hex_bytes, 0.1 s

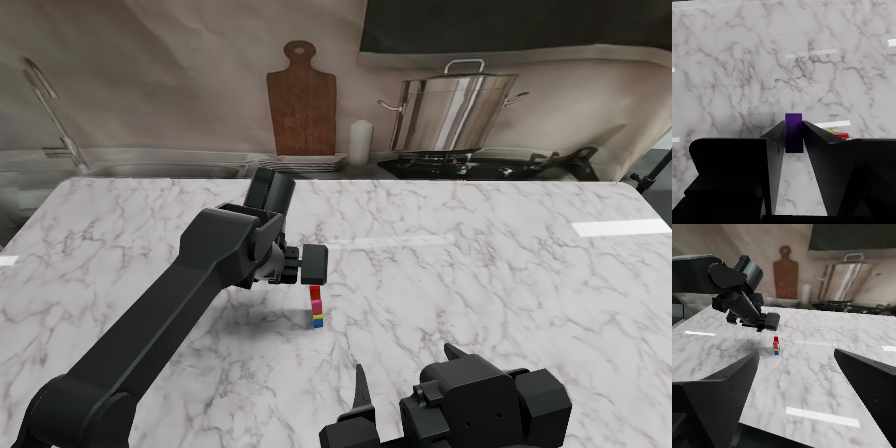R 68 325 119, -21 42 88, 97 1 23, 86. L -106 489 347, -1 88 47, 100 3 -4, 17. Camera 621, 0 73 68, 100 0 0

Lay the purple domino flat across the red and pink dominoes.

8008008008008008000007798E47D282F840786D46
